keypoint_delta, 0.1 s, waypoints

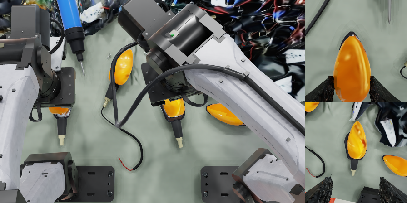R 32 738 174, 0 100 -1, 96 0 27, 53. L -192 811 175, 0 100 0, 100 0 3, 40. Camera 882, -1 98 20, 100 1 0

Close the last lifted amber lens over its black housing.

R500500499497501500505500502 L500527498496500505505499507
